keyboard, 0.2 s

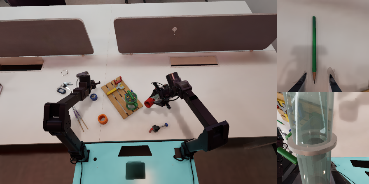R 72 803 387, -67 74 5, 51 51 -69, 35. L -357 910 560, -23 70 67, 94 -1 33, 31. Camera 968, -1 88 48, 100 1 0

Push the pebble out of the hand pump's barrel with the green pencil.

R> x35 L> a4 w5 q1 x1
